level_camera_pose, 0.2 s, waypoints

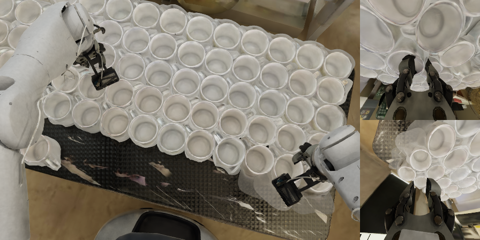R 320 937 68, 0 100 0, -53 0 85, 30. L -258 1034 374, 1 100 0, -88 1 -47, 20. Camera 1144, 0 98 19, 100 0 0
R580734267500600500447500585030 L436758344501600500412501453020

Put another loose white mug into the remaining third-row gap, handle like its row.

R580734267500600500447500585031 L436762344500600500411500454013
